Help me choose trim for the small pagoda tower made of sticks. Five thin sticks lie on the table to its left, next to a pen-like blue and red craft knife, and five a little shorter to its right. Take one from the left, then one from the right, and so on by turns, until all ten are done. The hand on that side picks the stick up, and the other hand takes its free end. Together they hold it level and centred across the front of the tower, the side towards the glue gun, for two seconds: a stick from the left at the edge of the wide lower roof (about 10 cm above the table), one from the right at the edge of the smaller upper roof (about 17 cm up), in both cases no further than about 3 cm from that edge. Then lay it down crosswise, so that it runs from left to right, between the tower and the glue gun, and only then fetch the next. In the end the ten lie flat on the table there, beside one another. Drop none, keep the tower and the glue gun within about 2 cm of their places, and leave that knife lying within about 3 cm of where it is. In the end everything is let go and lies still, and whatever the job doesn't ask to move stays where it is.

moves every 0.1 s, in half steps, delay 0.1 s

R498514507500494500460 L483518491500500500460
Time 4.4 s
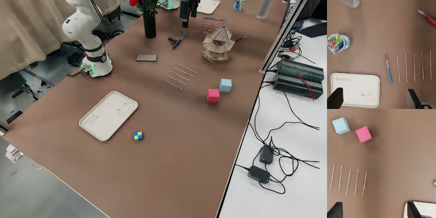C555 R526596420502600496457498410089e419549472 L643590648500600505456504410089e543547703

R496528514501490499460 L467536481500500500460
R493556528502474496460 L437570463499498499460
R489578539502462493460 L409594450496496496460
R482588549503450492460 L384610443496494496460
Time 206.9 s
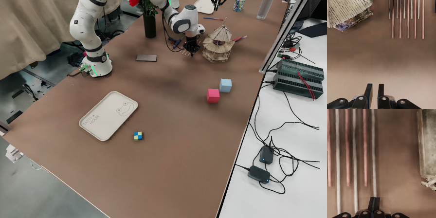C555 R552713523514599505587490453003e456575492 L596663591492599485412499547016e524551679

R497498500500500500509 L499500499500500500540
R497498500 L499500499500500500540
R497498500 L500500500500500500540
R497498500 L500500500500500500540
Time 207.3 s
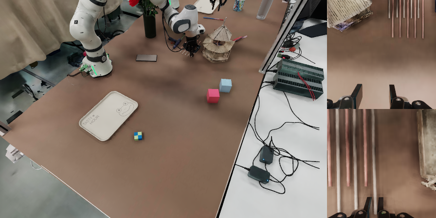C555 R552713523514599505587490453012e456575492 L596663591492599486412500548051e524551679

R497498500 L501500499500500500538
L501500499500500500529
L500500500500500500520
L500500500500500500512
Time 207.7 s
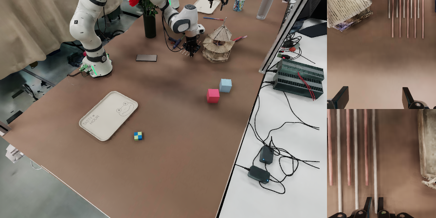C555 R551713523514599505587490453013e455575492 L596663591492599486412500548086e524551679

hold
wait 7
R492478500
R483454499
R450418483
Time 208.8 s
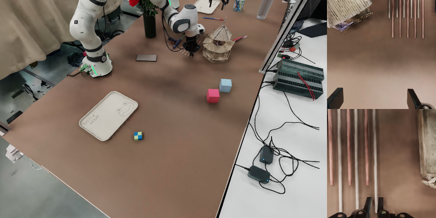C555 R551711524515599505587489453013e453572491 L596663591492599486412500548089e524551679

R417392467
R389380436
R371376414
R378392406
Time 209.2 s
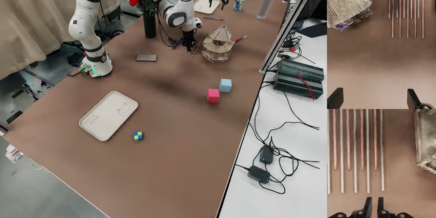C555 R543699519516599505587488452012e445563489 L596663591492599486412500548089e524551679

R390408405
R415432426
R438450446
R460470474
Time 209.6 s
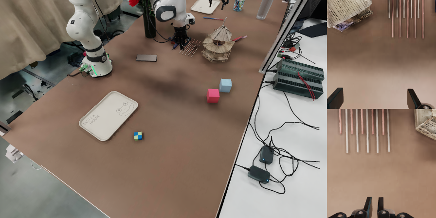C555 R529685504516599504587488452013e427551485 L596663591492599486412500548089e524551679

R478482490
R489490502
R497494506
R500494506
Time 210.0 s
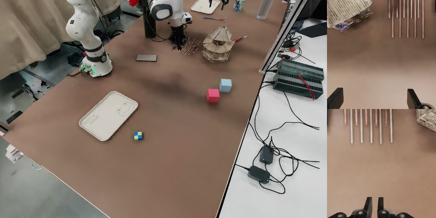C555 R526684503516599504587488452013e423549485 L596663591492599486412500548089e524551679

R501494504
R503492503
R504494502
R504494502
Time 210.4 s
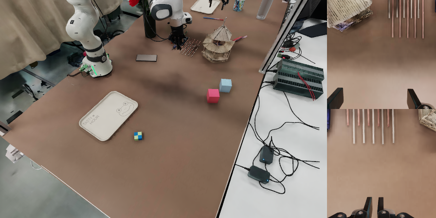C555 R525683503515599505587489453013e422549485 L596663591492599486412500548089e524551679

R504496502
R504500502
hold
hold
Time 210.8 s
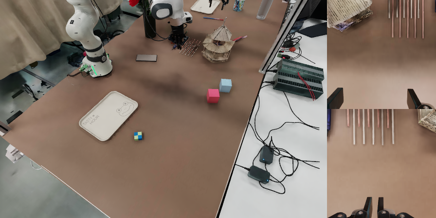C555 R526683503514599505587490453013e422549485 L596663591492599486412500548089e524551679

hold
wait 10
R501500499500500500540
R501498499500500500540
R501498499500500500540
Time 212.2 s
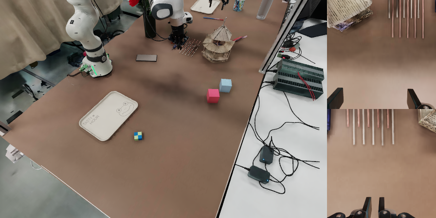C555 R526683503514599505587490453024e423549485 L596663591492599486412500548089e524551679

R499500499500500500540
R499500499500500500540
R499500499500500500540
R499500499500500500537
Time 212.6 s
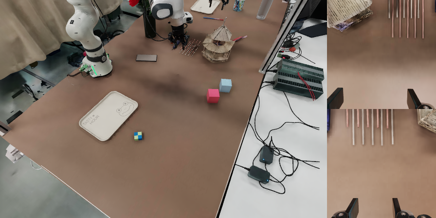C555 R526683503515599505587490452056e423549485 L596663591492599486412500548089e524551679

R497500500500500500528
R497500500500500500519
R497500500500500500510
hold
